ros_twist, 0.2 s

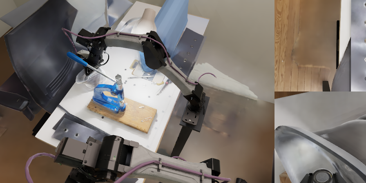R 551 -163 121, 31 32 -89, -10 -92 -37, 16. L 270 278 323, 49 2 -87, 3 -100 0, 90. Camera 53 369 977, 22 -51 -83, -92 -39 0

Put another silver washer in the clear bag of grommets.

right_twist: {linear: {x: 0.001, y: 0.000, z: -0.003}, angular: {x: 0.00, y: 0.00, z: 0.00}}
right_gripper: {position: 0.011}
left_twist: {linear: {x: 0.000, y: 0.000, z: 0.000}, angular: {x: 0.00, y: 0.00, z: 0.00}}
left_gripper: {position: 0.090}
